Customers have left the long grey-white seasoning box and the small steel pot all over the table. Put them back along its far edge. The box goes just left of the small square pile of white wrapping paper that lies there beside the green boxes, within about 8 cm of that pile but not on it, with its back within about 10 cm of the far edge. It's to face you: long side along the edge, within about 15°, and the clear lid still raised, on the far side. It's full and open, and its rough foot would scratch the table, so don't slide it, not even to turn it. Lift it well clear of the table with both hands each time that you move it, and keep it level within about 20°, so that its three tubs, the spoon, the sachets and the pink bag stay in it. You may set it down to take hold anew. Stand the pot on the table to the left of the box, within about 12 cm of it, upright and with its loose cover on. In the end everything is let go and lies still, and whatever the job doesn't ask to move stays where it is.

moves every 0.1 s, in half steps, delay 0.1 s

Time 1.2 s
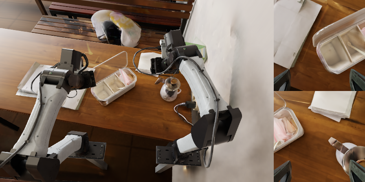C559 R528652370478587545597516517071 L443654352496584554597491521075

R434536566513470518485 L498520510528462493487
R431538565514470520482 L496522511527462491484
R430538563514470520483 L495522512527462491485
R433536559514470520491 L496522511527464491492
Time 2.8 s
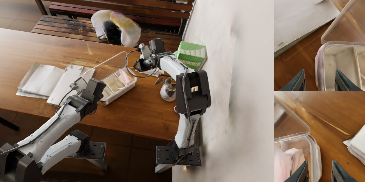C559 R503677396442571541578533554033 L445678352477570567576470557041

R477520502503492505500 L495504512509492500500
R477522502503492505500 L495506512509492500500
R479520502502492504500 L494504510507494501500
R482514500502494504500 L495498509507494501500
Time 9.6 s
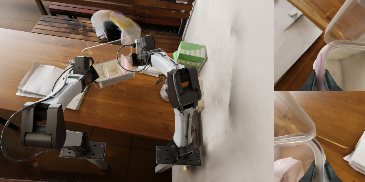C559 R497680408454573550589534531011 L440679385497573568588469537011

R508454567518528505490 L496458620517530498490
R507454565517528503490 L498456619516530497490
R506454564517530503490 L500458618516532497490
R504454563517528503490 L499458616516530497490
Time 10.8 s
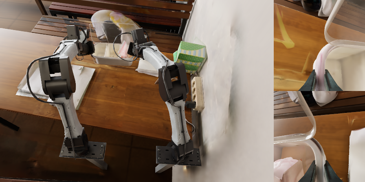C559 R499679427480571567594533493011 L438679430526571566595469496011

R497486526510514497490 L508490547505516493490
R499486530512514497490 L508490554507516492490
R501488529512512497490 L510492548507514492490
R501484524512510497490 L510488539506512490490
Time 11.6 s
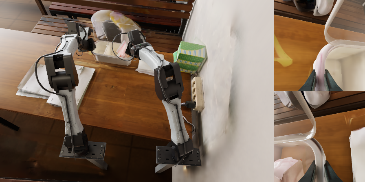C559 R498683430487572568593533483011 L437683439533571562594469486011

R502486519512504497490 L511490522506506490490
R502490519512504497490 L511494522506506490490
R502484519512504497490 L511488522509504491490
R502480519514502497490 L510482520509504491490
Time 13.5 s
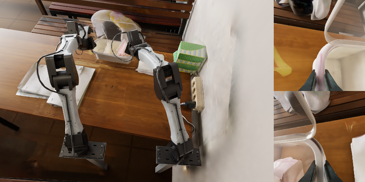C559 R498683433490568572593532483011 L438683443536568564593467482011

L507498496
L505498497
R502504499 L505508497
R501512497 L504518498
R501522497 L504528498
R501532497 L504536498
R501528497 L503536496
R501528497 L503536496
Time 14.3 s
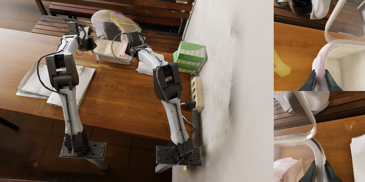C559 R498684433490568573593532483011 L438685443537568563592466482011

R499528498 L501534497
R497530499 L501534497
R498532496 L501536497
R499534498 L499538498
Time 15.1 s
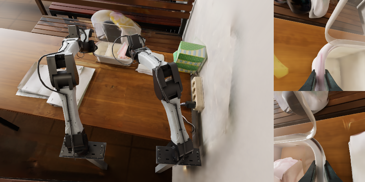C559 R499688433491567573594531483011 L439689443539567563591464482011

R495526498495498504490 L496528497
R495526498495498504490 L496528497498498505490
R494526496495498504490 L496528495498498505490
R494526496495498504490 L496528495498498505490
R492522497495498504490 L494524496498498505490
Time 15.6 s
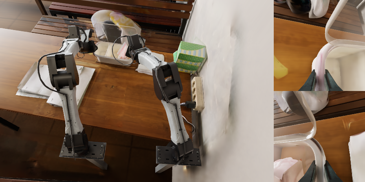C559 R499689433491567573594530483011 L439690443539567563591464482011

R493514499 L493514499500498504490
R496508500 L494510501501498506490
R497508499 L494510501501498506490
R496506500 L494510501501498506490
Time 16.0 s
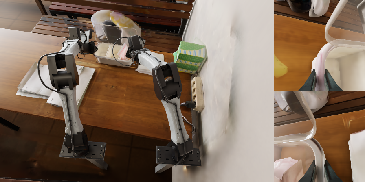C559 R499690433491568573594531483011 L439691443539567563591463482011

R497506499 L491510500501498506490
R497504499 L491510500501498506490
R496504497 L491510500501498506490
R496504497 L491510500501498506490
R497504499 L491508500501498506490
R497504499 L493510499499498507490
R497502499498500501521 L493510499499498507530
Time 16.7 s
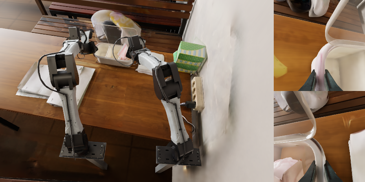C559 R499690433490568573594531483011 L439691443540567563591463482011

R497502499498500501521 L491510500499498507530
R496500497500500500517 L489508501499498507522
R503490496 L489506501500498509500
R507486496 L489506501499498507500
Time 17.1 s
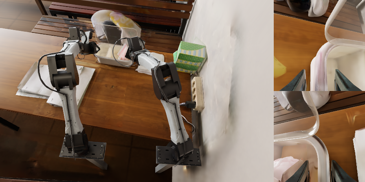C559 R498693433488568572592534483031 L439691442540567563591462482040

R509488496 L489506501499498507500
R509482496 L491498500501498506500
R512476497 L494492501
R512456497 L494472501
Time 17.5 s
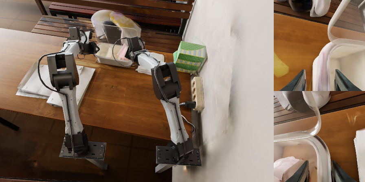C559 R498693433488568572593534483031 L438692443538567563592464483040

R513436496 L494452501
R515400495 L496420500
R519372493 L497392499
R532346475 L517378472
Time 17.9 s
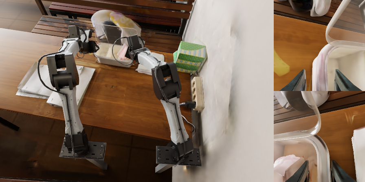C559 R498688432489570570593532482031 L438687443538568563592465483040

R542332457503498496500 L537372444504502503500
R534368461 L532394447
R540396454500498496500 L544412445508502503500
R546426449496496493500 L548442443508502503500
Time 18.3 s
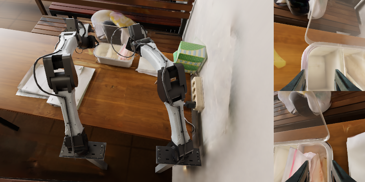C559 R500667428488567573593533485031 L442672437538567564592467481040

R555442435490496489500 L551464431504502505500
R547452446491496491500 L538458455509500505500
R548448443491496491516 L540446463518500505500
R550450433491494491516 L541442460523502507500
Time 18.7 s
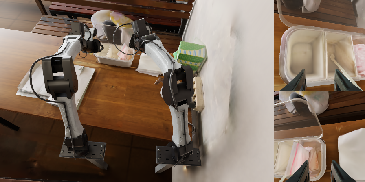C559 R505659421489569572594530485039 L450673427538569561593469479040

R555452422489492487508 L548450448523502507500
R549458436491494491500 L540448463521502506500
R549454436493494490520 L540450467525502506500
R551462431490492489520 L541454465527502509500
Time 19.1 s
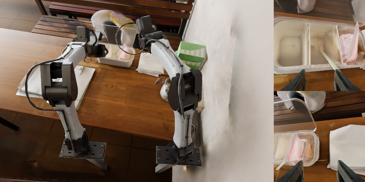C559 R510652413490571570596526487056 L458672418537567564593474473040

R557466417486492485511 L549466450527504509500
R549470432489492487500 L539460466524504508500
R550468429489492487519 L541456469528504507500
R552472424489492487519 L540458467529504510500
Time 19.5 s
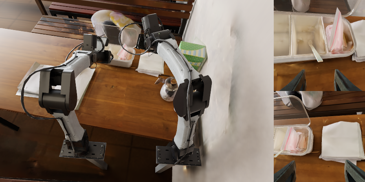C559 R516647405492573567597521489071 L465673410537566566593479469040

R557474412486490485510 L548468452530506512500
R549478427488492488500 L541466466527506509500
R548476425489492487512 L541464469529504510500
R551482422487492486512 L539466470531504509500
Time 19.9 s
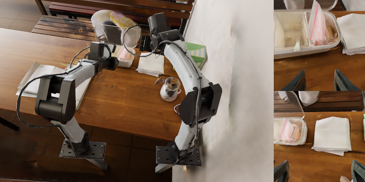C559 R522642396493576565598516492087 L473674402537563568592486462040

R558484409484490486507 L545474456532506511500
R548484425488492488500 L539468470529504508500
R548484421488492490500 L538466473529504508500
R548490416488490488500 L541468474531504509500
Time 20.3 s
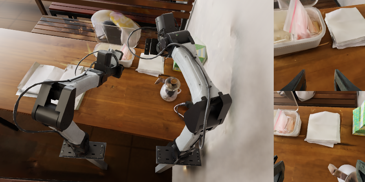C559 R528638386495578562599510495097 L481676394538559571590495457040

R557492408485490487500 L547476459532504511500
R547492424488492490500 L539474470528504507500
R545492423488492490500 L536472474528502507500
R546498417487492491500 L539472474529500506500
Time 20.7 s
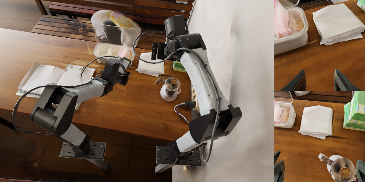C559 R535634376497580560600505498097 L490678386538555574587506451040

R553500408486492489500 L549478463530502507500
R545500423488494493500 L541476471527502505500
R542498422490494494500 L537476475526500503500
R545504418488494495500 L540478476526498503500
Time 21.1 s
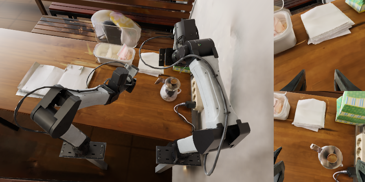C559 R542632367499581559600501499097 L497680379539551576584514447040

R552508410488494495500 L552490466527500505500
R538506428489494496500 L540492476520500504500
R525506441492494497500 L538502482517496503500
R514510455491492500500 L540506483517494503500
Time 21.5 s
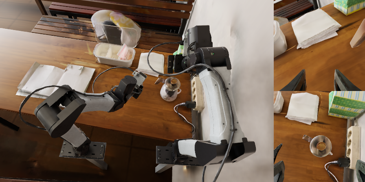C559 R549631357501582558600499499097 L506681372541546579581522445040

R517516456491494500500 L555514471517496503500
R513512463491496500500 L540508478512498501500
R505510469494496501500 L536504491513494498500
R500508478494496501500 L536502500512492497500
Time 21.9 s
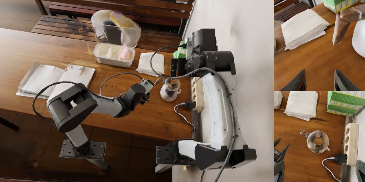C559 R551631353501582557600498501097 L515685367541543580578528445040

R502510481494498501500 L544508499510492497500
R502508481494498501500 L550500498509496496500
R502508481494498501500 L543484506511494490500
R501508484 L528476511510492488500
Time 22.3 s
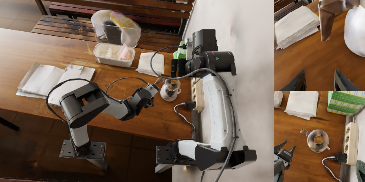C559 R551632353500583556600498502097 L521691365540544581577532444040

R501504488 L521480516507492488500
R501504493 L520484519505492488500
R502502499 L523486520504494489500
L522488518505494491500
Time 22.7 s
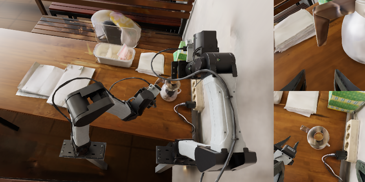C559 R551632351500584554600499502097 L523692366539542582577533446040

L521488516505496491500
L521490516505496491500
L520490515503496492500
L518484514503496492500
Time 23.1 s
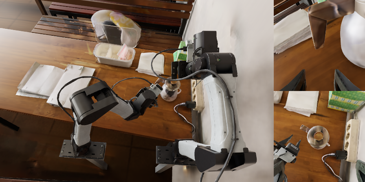C559 R551632351500584554600499503097 L525693367539542582578533446040

L514480511505496491500
L511482508503496492500
L508484507503496492500
L508486507503496492500
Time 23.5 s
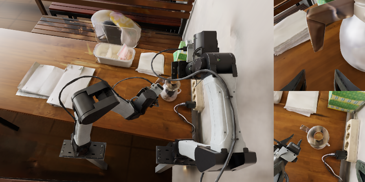C559 R551632351500584554600499502097 L526693368539541582578532446040

L508486507503496492500
L508486507503496492500
L507490505502496495500
L504494503
hold
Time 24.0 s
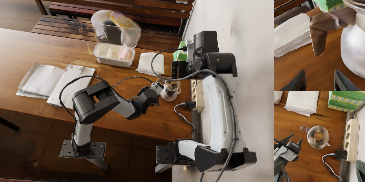C559 R551632351500584554600499502097 L527691368539539583580530448040

hold
hold
L505500511
L511496522
L518498531
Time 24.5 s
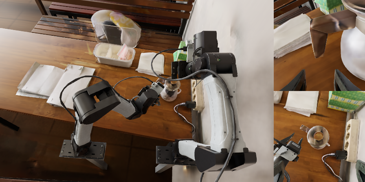C559 R551632351500584554600499502097 L528690369539538584581530449040

L517504534
L512514534496502506500
L507520532495502507500
L505518524496504506500
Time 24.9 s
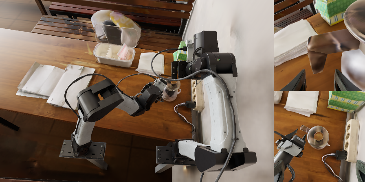C559 R551632351500584554600499502097 L532689374539536585582528450040

L505516520496504506500
L504516518497504508500
L505512520497504508500
L503510516496504506500
